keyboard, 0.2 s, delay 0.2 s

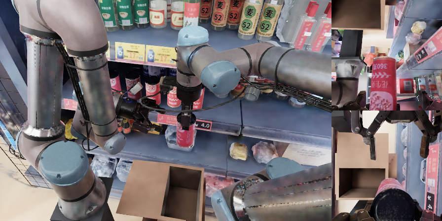R 73 539 539, 2 100 3, 17 -3 99, 65. L -6 566 566, 93 34 -12, 12 0 99, 88. Camera 373, 0 67 74, 100 0 0

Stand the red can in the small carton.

R> d1 f8 s8 i1 x40 L> a10 w5 q1 x1
